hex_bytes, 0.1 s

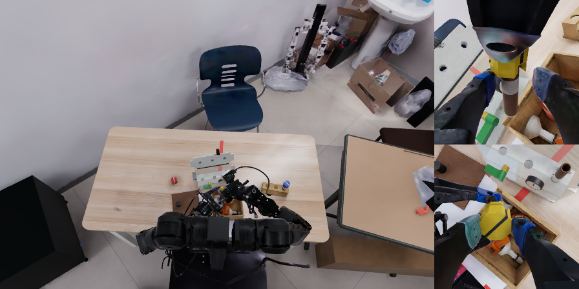R 39 1133 425, -49 78 39, 74 14 66, 29. L 29 1172 431, 63 14 76, 64 47 -61, 35. Camera 1324, 1 86 50, 100 -1 0

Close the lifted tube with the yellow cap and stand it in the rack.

800800800800800800D598008008008008008009B8
